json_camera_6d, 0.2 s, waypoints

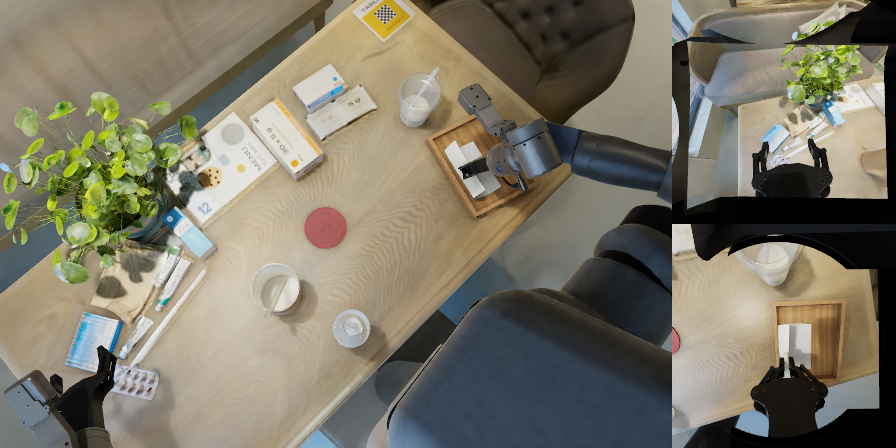R 269 -114 1041, -13 0 99, 89 -45 12, 9. L -397 221 804, -43 -52 74, 84 -53 12, 72. Camera 1066, 0 -24 -97
{"right": {"position": [0.269, -0.114, 1.041], "rotation": [-0.447, -0.893, -0.054, 0.885, -0.450, 0.117], "gripper": 0.009}, "left": {"position": [-0.397, 0.221, 0.804], "rotation": [-0.333, -0.672, -0.661, 0.839, -0.531, 0.117], "gripper": 0.072}}

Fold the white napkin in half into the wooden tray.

{"right": {"position": [0.268, -0.114, 1.042], "rotation": [-0.446, -0.894, -0.055, 0.887, -0.449, 0.110], "gripper": 0.000}, "left": {"position": [-0.397, 0.221, 0.804], "rotation": [-0.333, -0.672, -0.661, 0.839, -0.531, 0.117], "gripper": 0.072}}
